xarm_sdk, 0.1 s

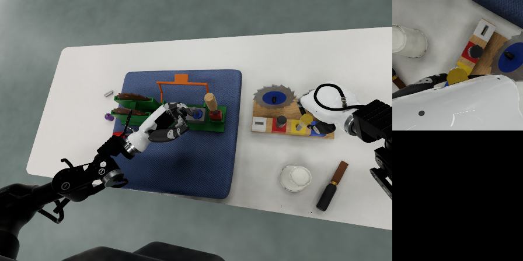R 420 -268 154, -13 27 -95, 88 48 1, 24, tips -37 123 221, -31 163 205, -40 120 159, -60 125 150, -80 130 142. L 368 7 241, 4 -89 45, 99 -4 -16, 29, tips 36 123 223, 32 168 208, 41 123 159, 61 128 151, 82 135 145. Camera 228 -136 745, 22 23 -95, 14 -97 -20
right.set_servo_cartesian([419.5, -267.7, 154.1, 179.5, -17.3, 118.6])
right.set_gripper_position(210)
right.move_thumb(-36.6, 122.8, 220.8)
right.move_index(-30.8, 163.4, 204.6)
right.move_middle(-39.5, 119.9, 158.6)
right.move_ring(-60.1, 124.9, 150.0)
right.move_little(-80.2, 129.9, 142.0)
left.set_servo_cartesian([367.7, 6.6, 240.8, -19.9, 61.7, -110.1])
left.set_gripper_position(264)
left.move_thumb(36.2, 122.7, 223.0)
left.move_index(31.6, 168.0, 207.6)
left.move_middle(41.0, 122.8, 159.3)
left.move_ring(61.4, 127.9, 151.2)
left.move_little(81.8, 134.7, 144.8)

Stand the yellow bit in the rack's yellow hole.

right.set_servo_cartesian([425.4, -269.1, 144.3, 179.7, -16.9, 119.0])
right.set_gripper_position(0)
right.move_thumb(-36.6, 122.5, 220.9)
left.set_servo_cartesian([367.6, 6.4, 240.9, -20.0, 61.7, -110.0])
left.set_gripper_position(316)
left.move_thumb(36.2, 123.5, 222.7)
left.move_index(31.7, 167.2, 207.6)
